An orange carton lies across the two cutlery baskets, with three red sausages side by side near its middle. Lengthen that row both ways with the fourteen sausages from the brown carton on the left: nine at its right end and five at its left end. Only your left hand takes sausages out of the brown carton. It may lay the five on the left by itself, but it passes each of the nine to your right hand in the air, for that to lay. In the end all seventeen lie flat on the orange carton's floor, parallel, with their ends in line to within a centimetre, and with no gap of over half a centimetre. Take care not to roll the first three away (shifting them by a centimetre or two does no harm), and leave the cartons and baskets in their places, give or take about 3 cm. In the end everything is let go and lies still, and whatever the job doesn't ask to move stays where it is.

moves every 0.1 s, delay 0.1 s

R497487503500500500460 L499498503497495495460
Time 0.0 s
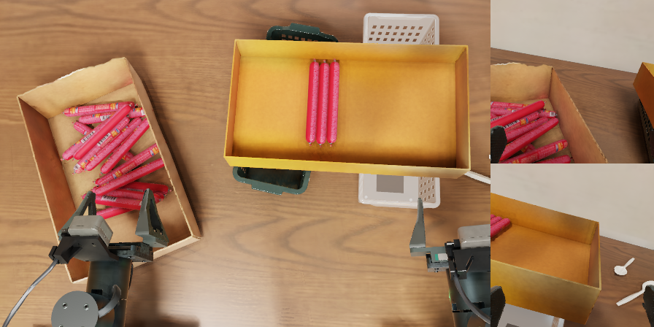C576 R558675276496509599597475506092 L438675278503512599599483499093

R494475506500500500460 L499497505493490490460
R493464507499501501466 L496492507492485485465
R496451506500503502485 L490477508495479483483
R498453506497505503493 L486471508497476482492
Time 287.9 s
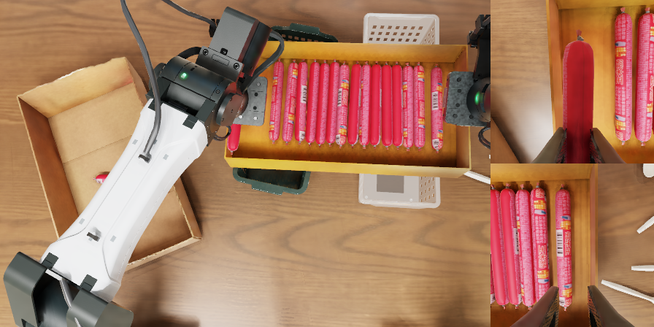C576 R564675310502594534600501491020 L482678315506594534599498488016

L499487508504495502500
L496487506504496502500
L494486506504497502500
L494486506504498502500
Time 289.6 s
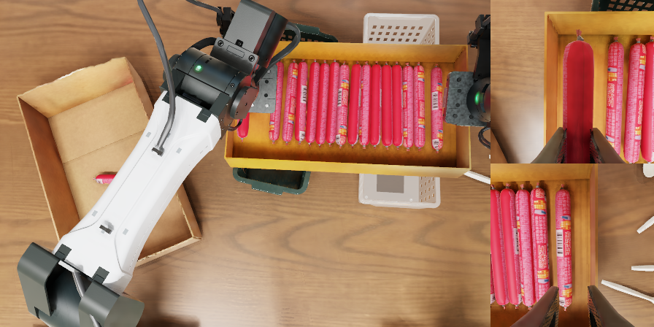C576 R564675310502594534600501491020 L486677320502592540600501493016

L511530508499500503500
L508528508499500503500
L506523505
L505522502497500503500
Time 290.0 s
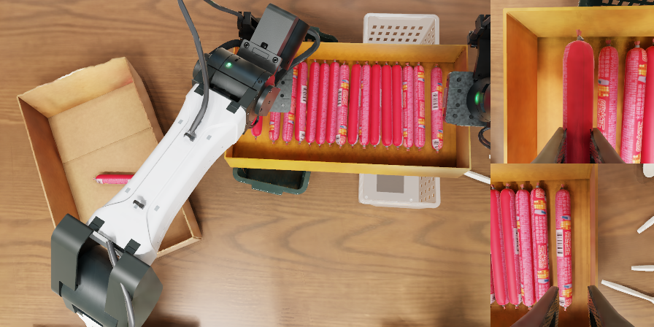C576 R564675310502594534600501491020 L490685323500592539600504493016

L504521501497500502500
L503520501497500502500
L503516500
L503512501
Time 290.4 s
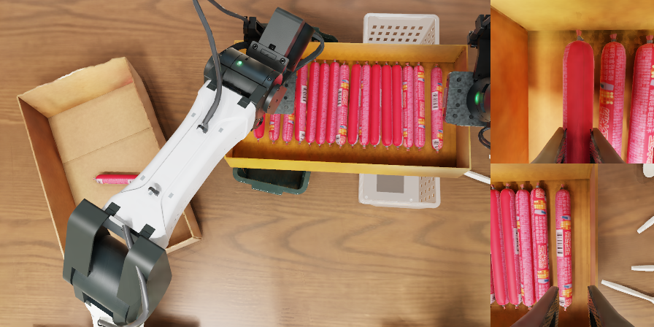C576 R564675310502594534600501491020 L490691323497593536600506493016

L503512501499501501500
L503515499
L503517499498501502500
L503515499
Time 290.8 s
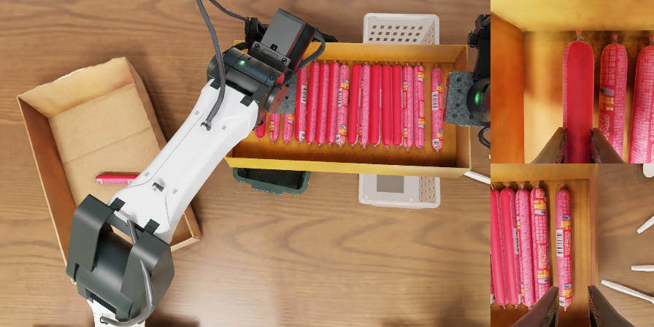C576 R564675310502594534600501491020 L490693324497593536600506493016

L503512499
L502510498
L502509498
L502508498
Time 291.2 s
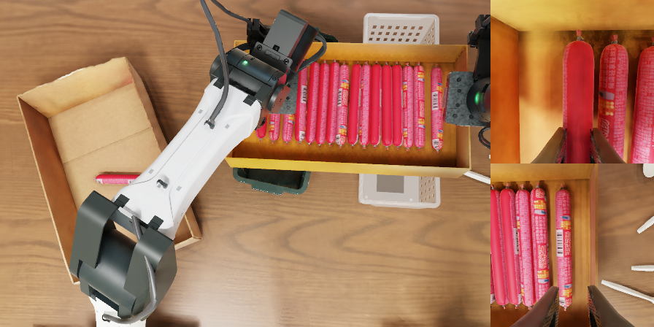C576 R564675310502594534600501491020 L491694324497593536600506493016

L502508498
L502508498
L502508497
L500506497
L499505497
L498505497
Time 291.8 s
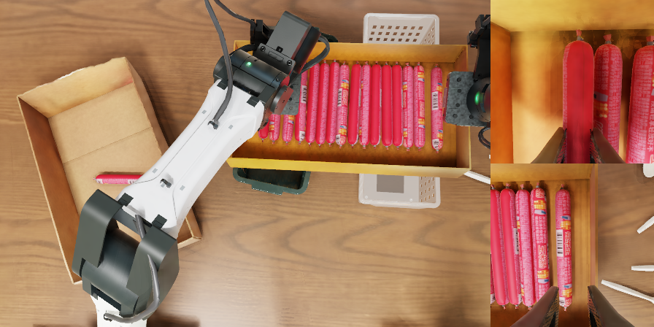C576 R564675310502594534600501491020 L492695324497593536599506492016

L498504498
L499502499
hold
hold
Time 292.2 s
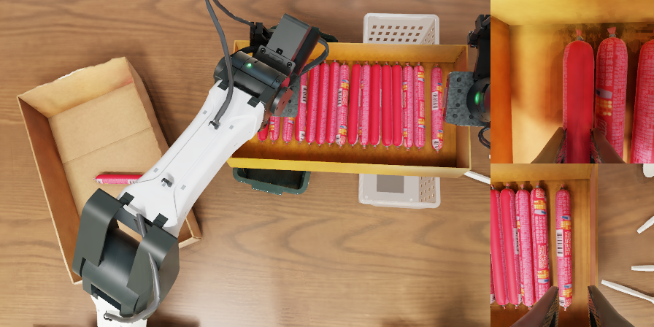C576 R564675310502594534600501491020 L491696323496594535599507492016

hold
L500500500499500500514
L500500500499500500505
hold
L500499500500500499495
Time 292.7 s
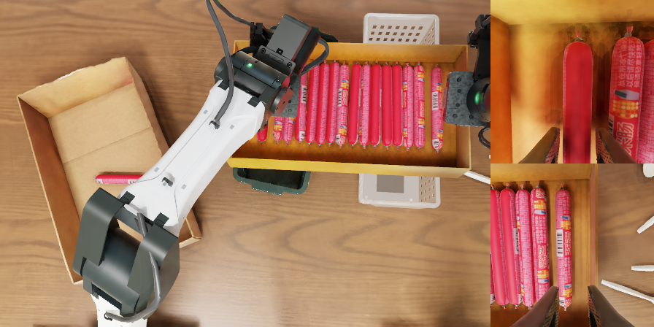C576 R564675310502594534600501491020 L491696323496594534599507492023

L500497500
L500497500
L500497500
L502498496499500500500
L503499492498500501500
L505498494
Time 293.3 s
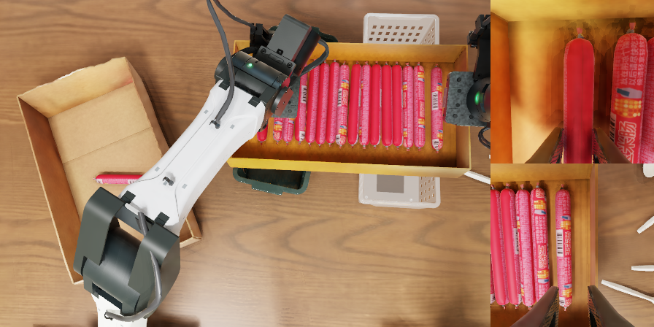C576 R564675310502594534600501491020 L491697323495594533599508492020

L508496497501500499500
L508491500503500498500
L506487502503499497500
L505474502506499496500
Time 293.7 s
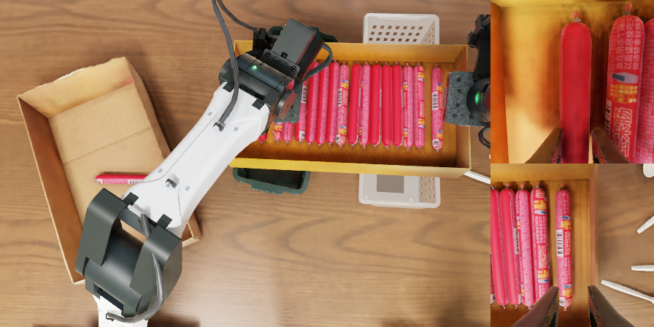C576 R564675310502594534600501491020 L492697321494595532599509491020

L506461502509499494500
L506445500509496493500
L505432498509492493500
L499432499510485492500
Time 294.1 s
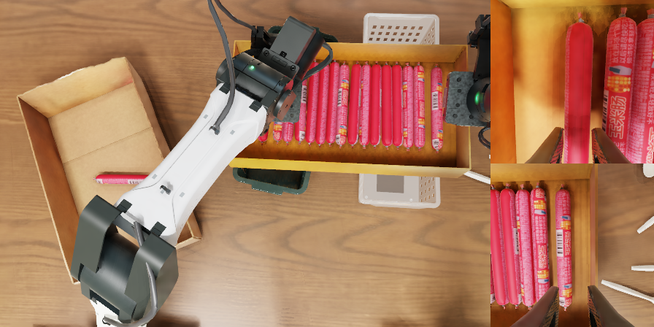C576 R564675310502594534600501491020 L492692320495595532599508493020

L491437501511479491500
L477451500510475491500
L467461500509472491500
L458471499508471492500
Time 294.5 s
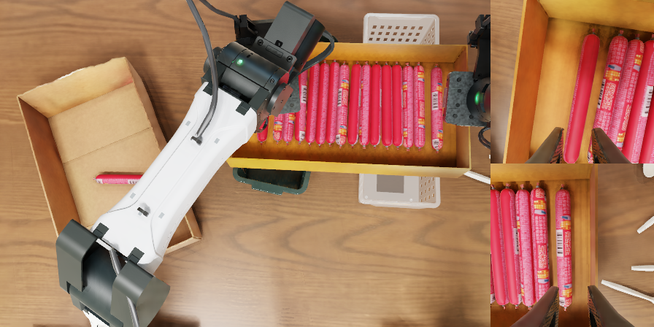C576 R564675310502594534600501491020 L490679318495593536599501511020

L451480496506470493500
L452489492505470494500
L454493490506470494500
L457494487507471494500
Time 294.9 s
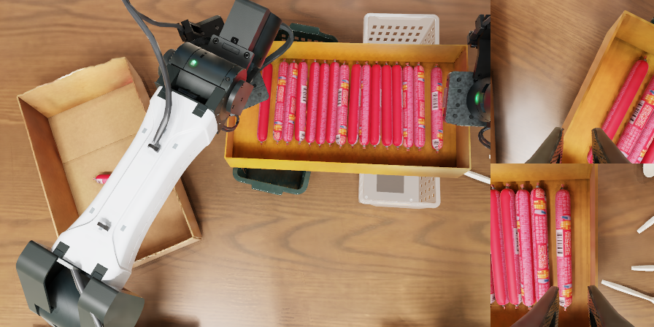C576 R564675310502594534600501491020 L476676317490593536592495538020

L458495484507471494500
L460497480507471494500
L462499478506470494500
L463502476506470494500
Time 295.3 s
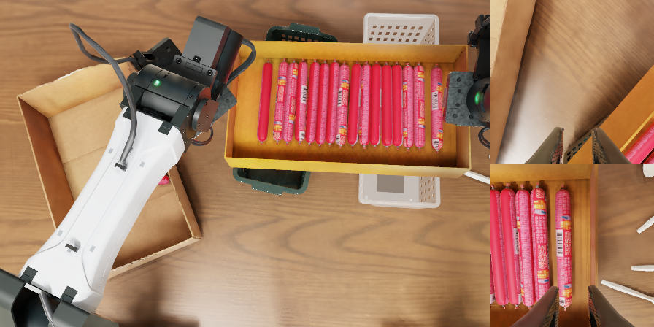C576 R564675310502594534600501491020 L464678312485593535578490562020

L465503476507470494500
L465504475507470495500
L465504475507470495500
L465504475507470495500
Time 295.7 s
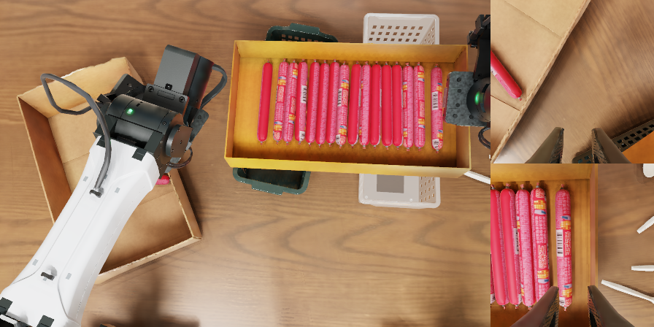C576 R564675310502594534600501491020 L454682304480593531557485581020

L465505475507470495500
L467505476507471496500
L470504479506474496500
L475503483506478497500
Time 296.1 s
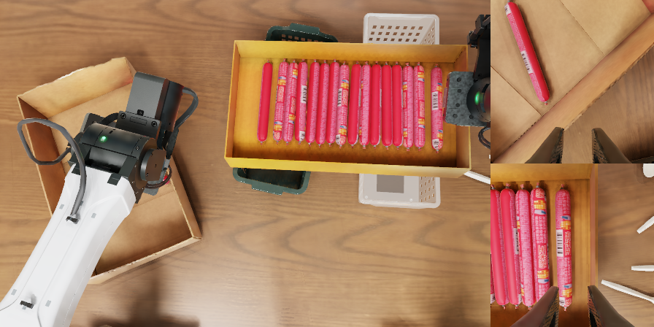C576 R564675310502594534600501491020 L444685295476593528531481593020

L479502487505483498500
L483501488505487499500
L485500490504489499500
L486499491504491500500
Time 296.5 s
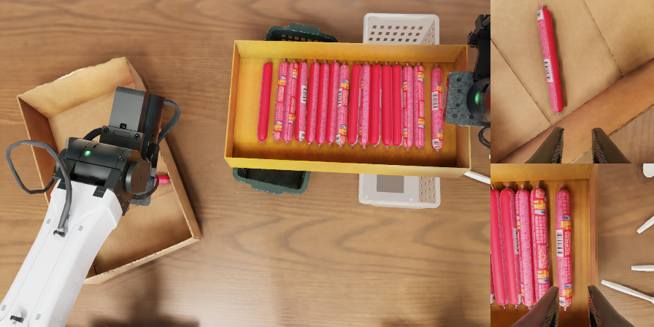C576 R564675310502594534600501491020 L438688291474593525516478596020

L487499493504492500500
L488499493503493500500
L488499493503493500500
L489499493503493500500
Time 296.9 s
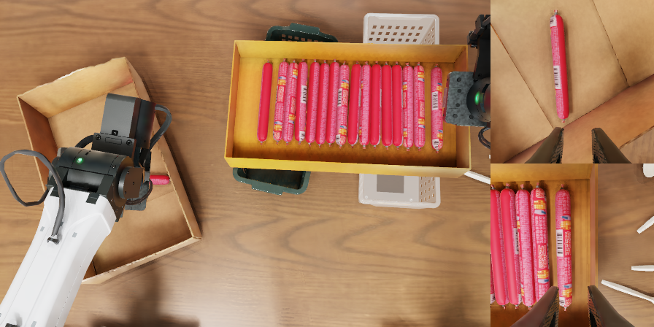C576 R564675310502594534600501491020 L436688289474593524509477597020

L491498494503495500500
L493497496503496500500
L494497498503497501500
L495497498503497501500
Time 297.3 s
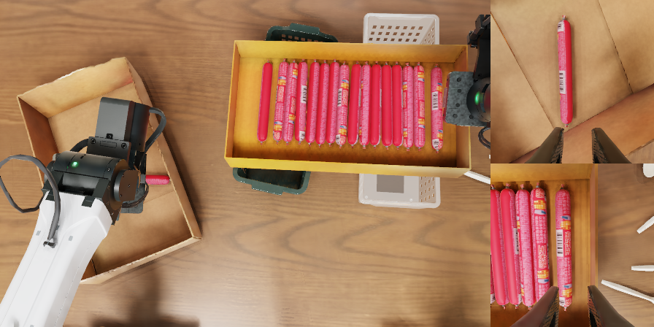C576 R564675310502594534600501491020 L434689288473593523506477597020

L495497498503498501500
L495497498503498501500
L496497498502498501500
L497498499
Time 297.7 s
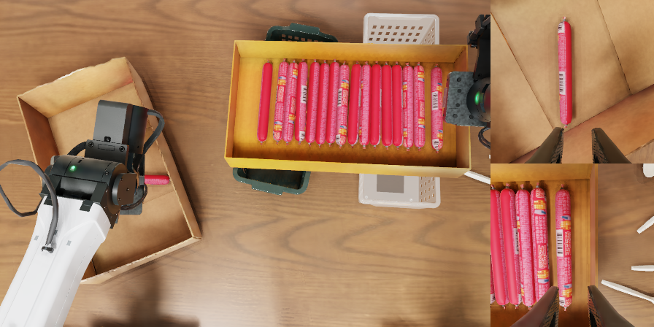C576 R564675310502594534600501491020 L434688288473593525505476597020

L498500500
hold
hold
hold
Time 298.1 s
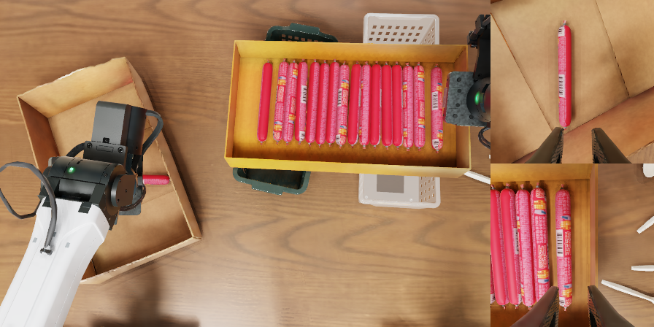C576 R564675310502594534600501491020 L433688288472593525504475597020

hold
L495514502496500500514
L489527505491500500514
L488534504488501500507
L489541504486503500500
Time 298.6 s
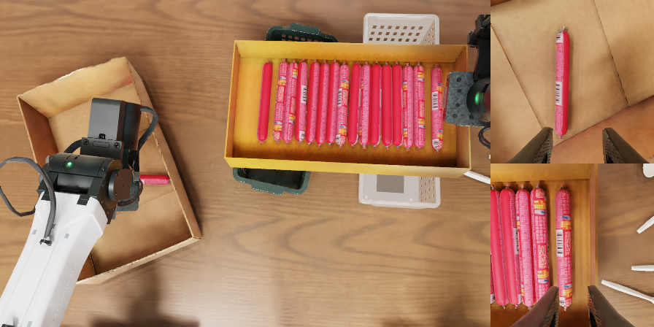C576 R564675310502594534600501491020 L430692289471593522501477597034

L490542505487504500500
L492540503487504499500
L494539500487504499500
L496534501490504499500
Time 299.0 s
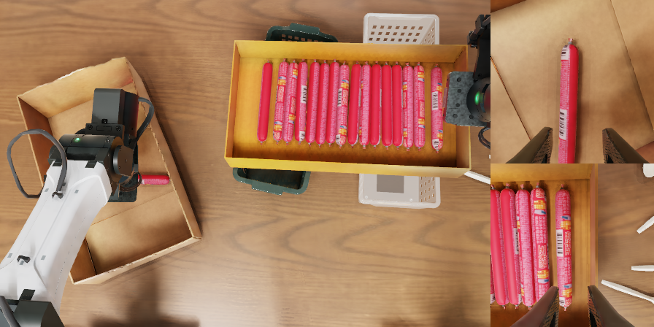C576 R564675310502594534600501491020 L426703291469594512501487599034

L497531501491504498500
L499522499493503498500
L502520497493503498500
L504519498494503498500
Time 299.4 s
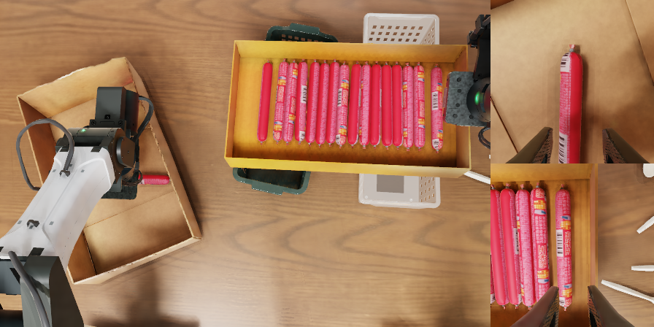C576 R564675310502594534600501491020 L424710292469595507501493600034

L504520497493503498500
L504517497494503498500
L504515498495503498500
L504515498495502498500
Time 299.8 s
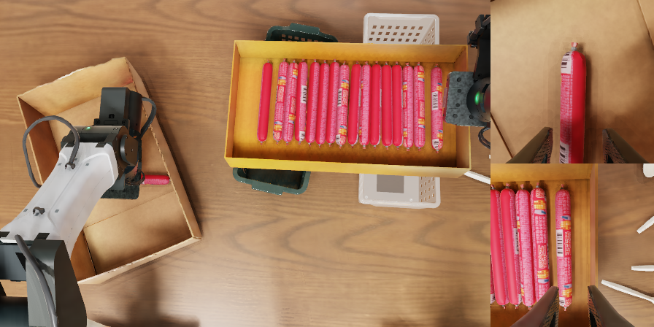C576 R564675310502594534600501491020 L424714292469595505502496600034

L504517497494502498500
L505517497494502498500
L505515499495502498500
L505512499496502498500
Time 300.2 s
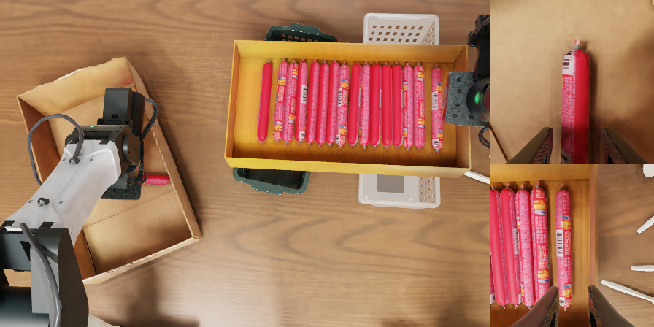C576 R564675310502594534600501491020 L424716292468595502502499600034

L505509500497503498500
L505507500498503498500
L505507500497502498500
L505507498497502498500
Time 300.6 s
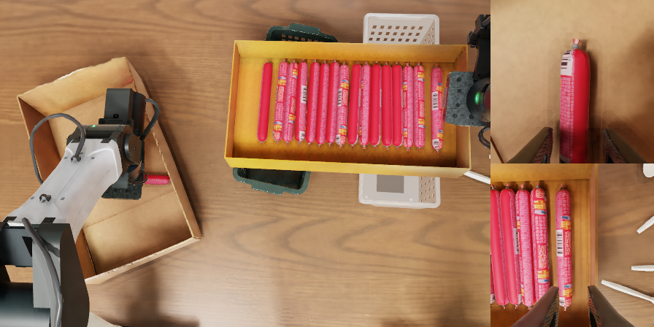C576 R564675310502594534600501491020 L424717292468595502502499600034

L505507498497502498500
L504506499497502498500
L503504500498502498500
L502502501
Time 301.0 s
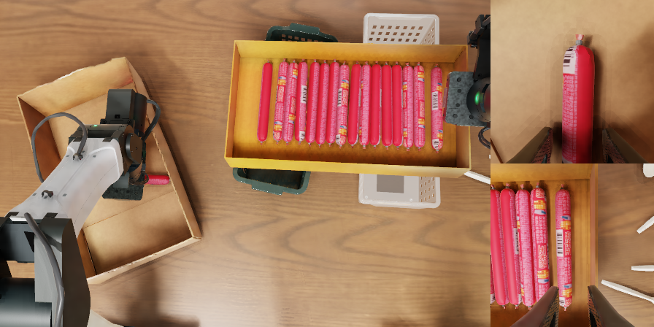C576 R564675310502594534600501491020 L424719291469595500502501600034

L502500502
L502500502
L502500501
L502500502
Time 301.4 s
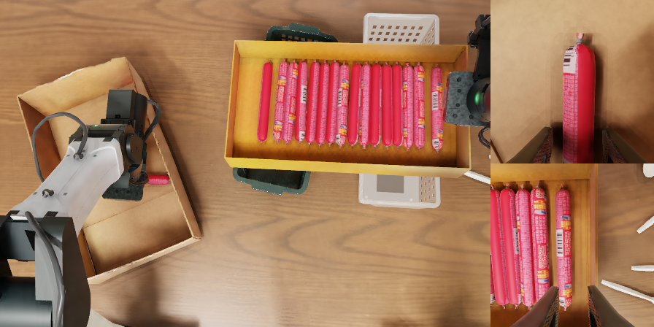C576 R564675310502594534600501491020 L424719291469595500503501600034

L502500502
L501500502
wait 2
L501500501500500500477
L500500501500500500477
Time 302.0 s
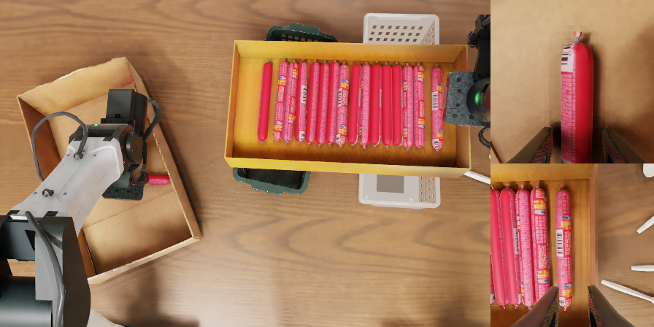C576 R564675310502594534600501491020 L424719292470596500504501600028

L499500499500500501488
L499500499500500501495
L499500499500500501495
L498500498500500501495
L498500498500499501505
L499500498
L498483499503500501500
L497467500507500501500
L496444502509500501500
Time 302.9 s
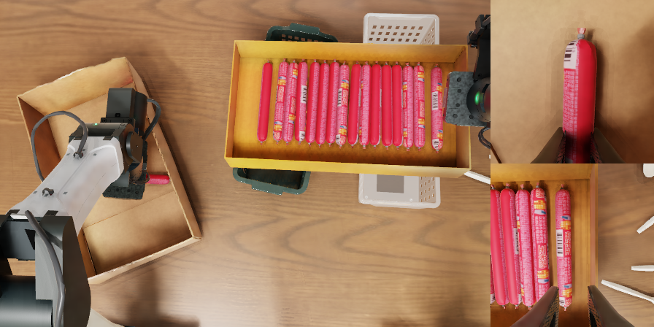C576 R564675310502594534600501491020 L425718292471596500504501600016

L496428505510500501500
L499430512509506502500
L501437518509511502500
L506449516506518503500
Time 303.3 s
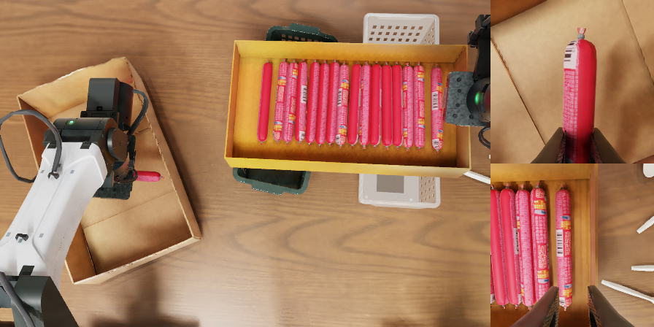C576 R564675310502594534600501491020 L425701291471596504506498600016

L511456515505523503500
L518461516505526504500
L521463516504528504500
L523466517504528504500
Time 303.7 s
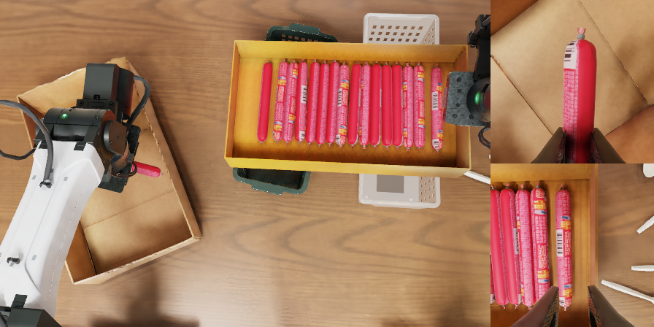C576 R564675310502594534600501491020 L429691294472595511528497596016

L523468518505527504500
L524469517505527503500
L525470516504527503500
L526470516504528503500
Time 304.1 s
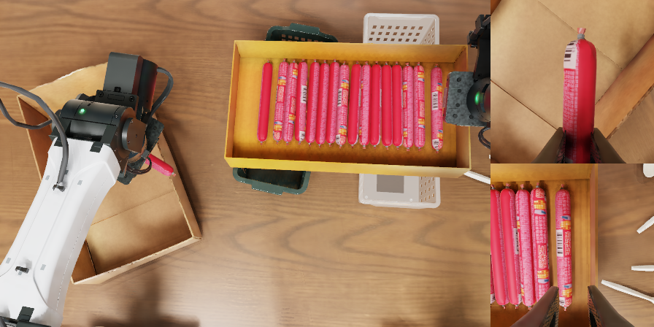C576 R564675310502594534600501491020 L438686299474595519553498585016

L527471517504528503500
L528473516503528502500
L529475515502528502500
L530478515501528502500
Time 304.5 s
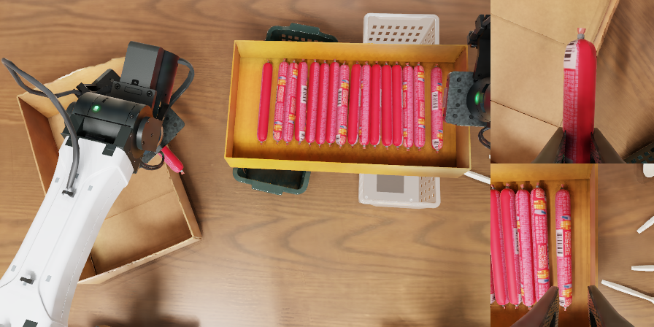C576 R564675310502594534600501491020 L446679303478594527575498566016

L531482515500528502500
L531484516500528501500
L532486516501528501500
L533488515501529501500
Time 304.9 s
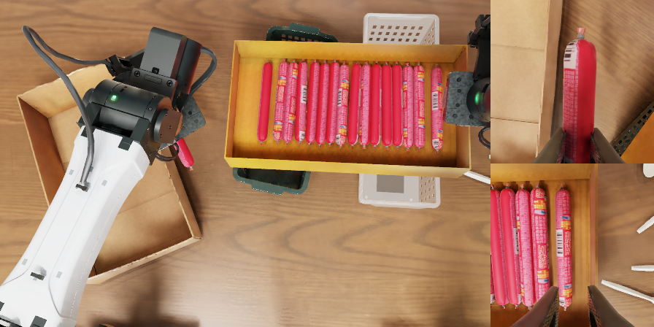C576 R564675310502594534600501491020 L456676307485594531590500544016

L534490515501529501500
L534491517502528500500
L532493516502526500500
L525493513502521500500
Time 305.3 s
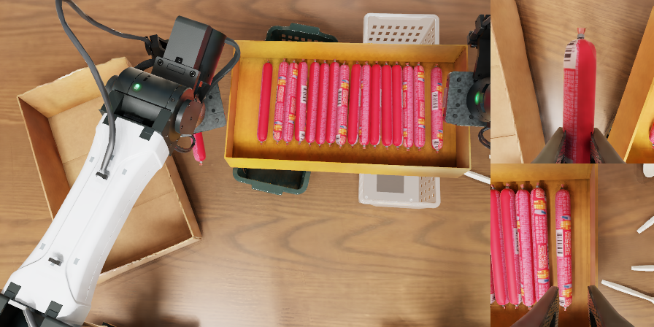C576 R564675310502594534600501491020 L465675310492594532598502517016

L522492512502516499500
L520491512503512498500
L519491511503509498500
L517492509503507498500
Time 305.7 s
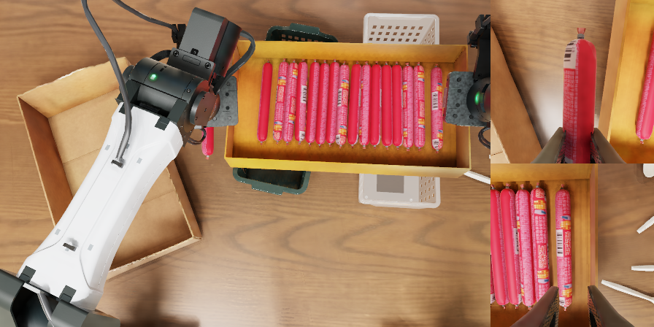C576 R564675310502594534600501491020 L471676313496595532600503502016

L516492509503506498500
L514492508503505498500
L514491508503505498500
L514491508503505498500
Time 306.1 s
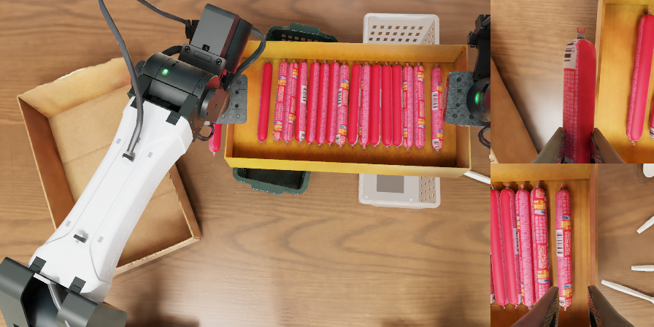C576 R564675310502594534600501491020 L474677314498595532600503497016

L512491507503504498500
L509491505503503498500
L507491505503502498500
L506490505503502498500
